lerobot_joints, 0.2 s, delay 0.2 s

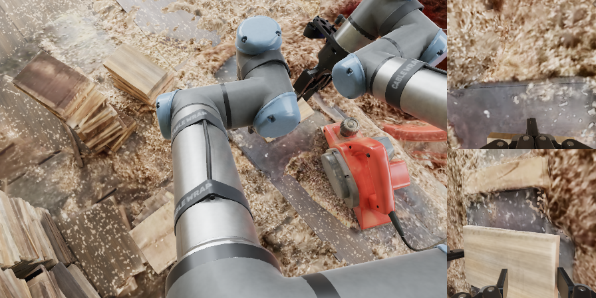R joints -63 -128 -83 -60 125 -3, 609 58 57, -27 50 -82, 39 -72 -57, 53. L joints -84 -108 -107 -60 89 -113, 539 183 50, -9 -3 -100, 87 48 -9, 0. Camera 194 281 811, 37 -3 -93, -9 -100 0
{"right_j1.pos": -63.1, "right_j2.pos": -127.8, "right_j3.pos": -83.3, "right_j4.pos": -60.2, "right_j5.pos": 124.6, "right_j6.pos": -2.5, "right_grip.pos": 60, "left_j1.pos": -83.9, "left_j2.pos": -108.1, "left_j3.pos": -107.0, "left_j4.pos": -60.2, "left_j5.pos": 88.5, "left_j6.pos": -113.2, "left_grip.pos": 0}

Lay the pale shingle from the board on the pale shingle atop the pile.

{"right_j1.pos": -61.4, "right_j2.pos": -126.0, "right_j3.pos": -84.0, "right_j4.pos": -61.3, "right_j5.pos": 125.2, "right_j6.pos": -2.3, "right_grip.pos": 59, "left_j1.pos": -82.5, "left_j2.pos": -105.0, "left_j3.pos": -108.6, "left_j4.pos": -61.3, "left_j5.pos": 88.2, "left_j6.pos": -111.6, "left_grip.pos": 0}
